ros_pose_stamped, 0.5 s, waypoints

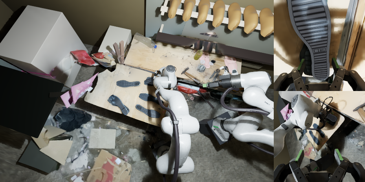R 401 -155 392, 36 60 -71, -1 -76 -65, 86. L 619 -1 40, -2 -3 -100, 78 -63 0, 74. Camera 380 416 1349, 20 -10 -98, -43 -90 0
right_pose: {position: {x: 0.4008, y: -0.1547, z: 0.3922}, orientation: {x: -0.923, y: 0.070, z: -0.172, w: 0.337}}
right_gripper: {position: 0.0856}
left_pose: {position: {x: 0.6186, y: -0.0011, z: 0.0397}, orientation: {x: 0.901, y: 0.433, z: -0.017, w: 0.008}}
left_gripper: {position: 0.0740}

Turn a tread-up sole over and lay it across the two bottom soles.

left_pose: {position: {x: 0.6208, y: -0.0078, z: 0.0378}, orientation: {x: 0.897, y: 0.441, z: -0.008, w: 0.012}}
left_gripper: {position: 0.0300}
